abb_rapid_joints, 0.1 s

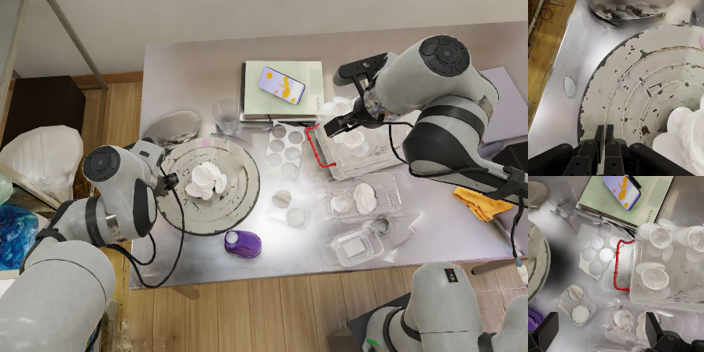R joints 69 -66 -56 -138 -55 104 37, 462 -337 350, 29 8 -95, 0 -100 -8, 90. L joints -8 10 -9 -130 -5 151 -13, 565 122 163, 19 -14 -97, -1 -99 14, 7. Camera 122 17 1100, 37 -16 -92, -39 -92 0
T_ROB_R: MoveAbsJ [69.3,-65.8,-56.2,-138.4,-55.1,104.3,37.0], vmax, fine, tool0;
T_ROB_R: g_MoveTo 89.6;
T_ROB_L: MoveAbsJ [-8.2,9.6,-9.0,-129.6,-5.3,151.2,-13.1], vmax, fine, tool0;
T_ROB_L: g_MoveTo 6.8;

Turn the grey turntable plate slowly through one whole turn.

T_ROB_R: MoveAbsJ [69.7,-65.7,-56.3,-138.1,-55.1,104.2,37.0], vmax, fine, tool0;
T_ROB_R: g_MoveTo 89.5;
T_ROB_L: MoveAbsJ [-8.5,11.4,-9.1,-128.8,-5.4,152.3,-13.8], vmax, fine, tool0;
